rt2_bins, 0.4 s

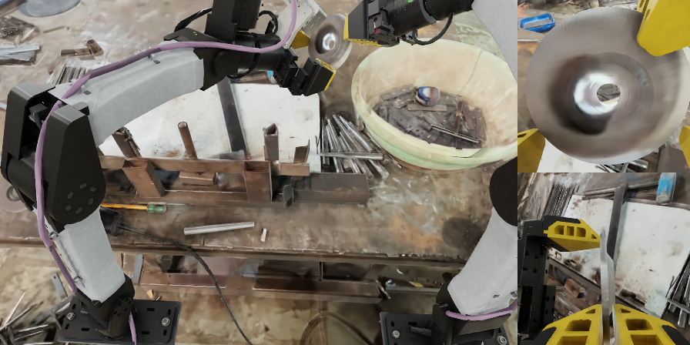R 399 -107 343, 39 66 -64, 40 -75 -52, 6. L 403 -53 295, 41 -83 -38, -90 -43 -2, 93. Camera -146 2 712, 57 6 -82, 6 -100 -3

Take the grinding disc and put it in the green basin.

0 141 84 129 155 149 89 255 74 188 158 181 108 125 50
